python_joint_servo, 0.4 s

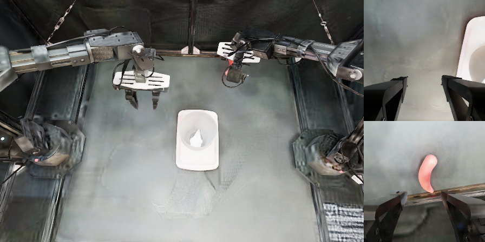R joints -44 21 6 -20 53 -110, 370 -172 54, 31 -7 -95, 23 97 0, 52. L joints 27 4 11 -11 80 -61, 111 141 155, -21 0 -98, -2 -100 0, 45. Camera -171 26 769, 36 0 -93, 3 -100 1
right.servo_j([-0.766, 0.367, 0.109, -0.345, 0.918, -1.921])
right.gripper.move(0.052)
left.servo_j([0.472, 0.067, 0.188, -0.186, 1.404, -1.063])
left.gripper.move(0.045)

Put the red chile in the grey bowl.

left.servo_j([0.473, 0.063, 0.197, -0.184, 1.406, -1.062])
left.gripper.move(0.046)
